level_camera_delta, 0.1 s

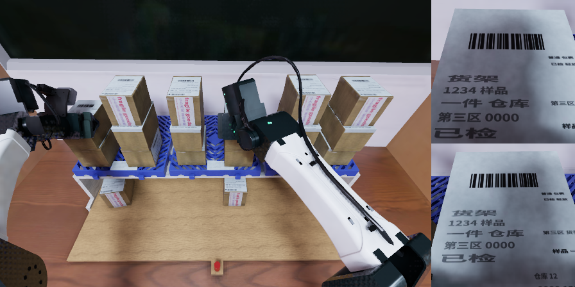R 67 368 457, 1 55 83, 100 -1 -1, 77. L -391 369 462, 1 56 83, 100 0 -1, 77. Camera 713, 0 70 71, 100 0 0

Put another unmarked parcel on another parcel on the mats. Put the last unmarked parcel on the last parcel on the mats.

R502497500500501500459 L501499500500501499459
